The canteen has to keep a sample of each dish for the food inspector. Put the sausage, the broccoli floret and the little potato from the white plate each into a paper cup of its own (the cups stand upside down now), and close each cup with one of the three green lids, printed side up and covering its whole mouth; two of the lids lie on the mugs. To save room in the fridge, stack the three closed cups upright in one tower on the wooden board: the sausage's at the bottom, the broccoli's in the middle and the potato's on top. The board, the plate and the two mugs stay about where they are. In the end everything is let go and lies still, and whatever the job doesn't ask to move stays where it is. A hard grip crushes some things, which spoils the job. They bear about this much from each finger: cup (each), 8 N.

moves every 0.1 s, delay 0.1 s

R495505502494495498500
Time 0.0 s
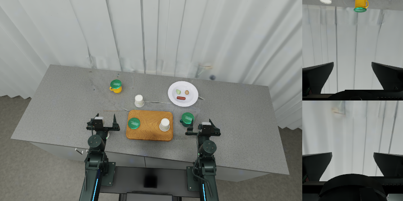C559 R564718352505512599400505505086 L438711360503505600400504503087

R490511504488491496500
R480518506485488495500
R474523508485487495500
R482515505491492496500
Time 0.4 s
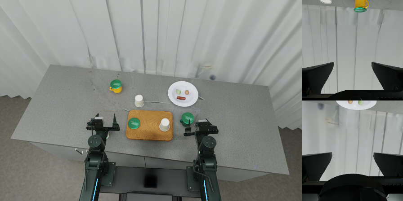C559 R557726353493532595401509489086 L438711360503505600400504503087

R484512506492493496500
R480516509490492495500
R484512507492494497500
R484511508493494497500
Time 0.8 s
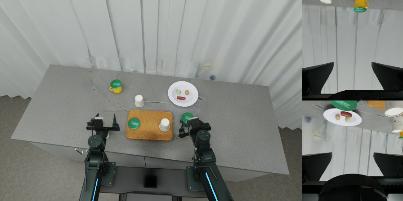C559 R550733354485545588403512477086 L438711360503505600400504503087

R480516510490492496500
R484513507493493497500
R484512508493493497500
R478517510490491496500
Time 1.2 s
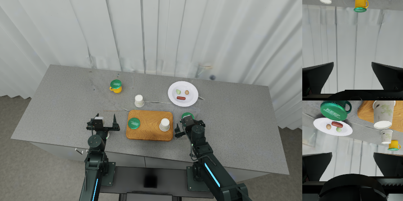C559 R544740356479556580406513467086 L438711360503505600400504503087

R483513507492493497500
R483514507492493497500
R478519509489491496500
R482515507491492497500
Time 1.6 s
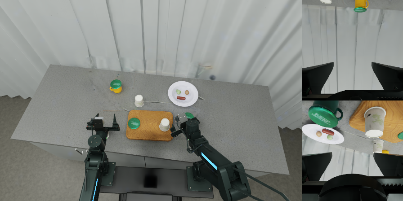C559 R537747359475569568411512456086 L438711360503505600400504503087

R481515506491492498500
R479520506489491497500
R482517504490492498500
R485515503491493498500
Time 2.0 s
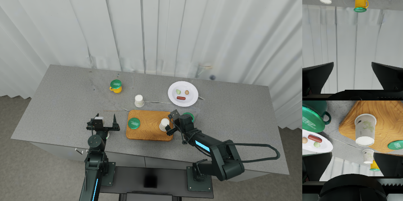C559 R531753361471577557416509446086 L438711360503505600400504503087

R486514503492494498500
R486514502492494498500
R489511501493495498500
R491509501494496499500
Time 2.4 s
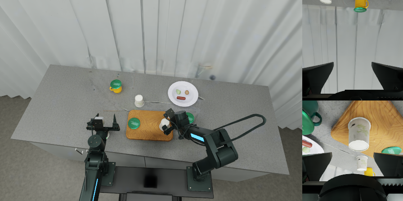C559 R526757362470583548421506440086 L438711360503505600400504503087

R494506500496497499500
R495506499495496499500
R495507499494495499500
R494508499492495498500
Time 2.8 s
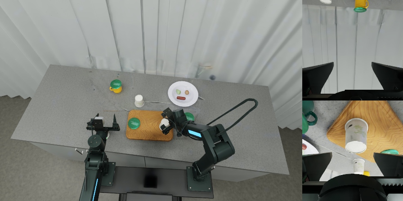C559 R524759363470585542423504436086 L438711360503505600400504503087

R494508499492495498500
R495507499492495498500
R497505497494496499500
R499504497497498500500
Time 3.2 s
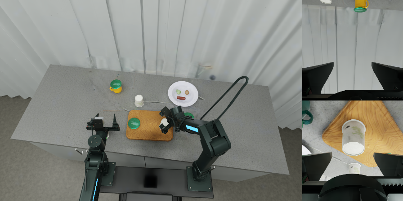C559 R523761363470589534427501432086 L438711360503505600400504503087

R499503497
R499502498
R500502498
R500502498
R500502498
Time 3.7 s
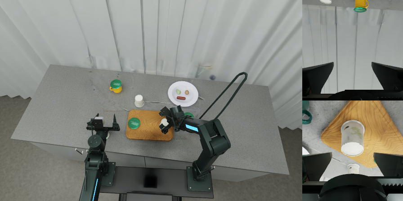C559 R523761363469589534427501431086 L438711360503505600400504503087

R500502499
hold
hold
hold
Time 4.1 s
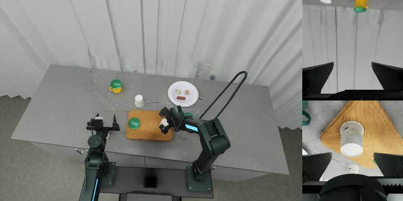C559 R523761362469589533427500431086 L438711360503505600400504503087

hold
R497508504
R494515508499499500500
R494511508
R495508507501499500492
R496509506501499500492
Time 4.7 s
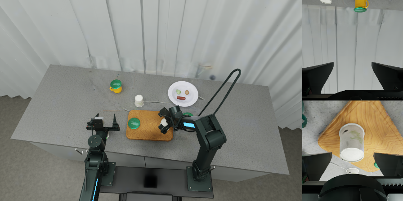C559 R522766364469590531428499431083 L438711360503505600400504503087

R497511504501499500495
R497505504
R498504503501500501490
R498506501501500500490
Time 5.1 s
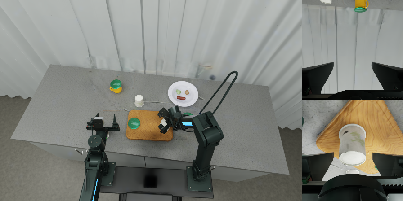C559 R521769365469590531428499430077 L438711360503505600400504503087

R499508501500500500494
R499508501
R500508501
R500504502
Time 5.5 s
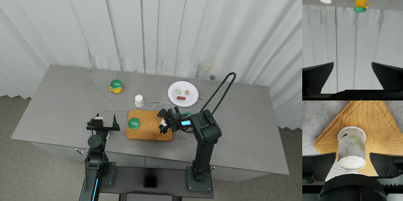C559 R521772365469590531428499430069 L438711360503505600400504503087

hold
hold
hold
hold
R500501500501500500486
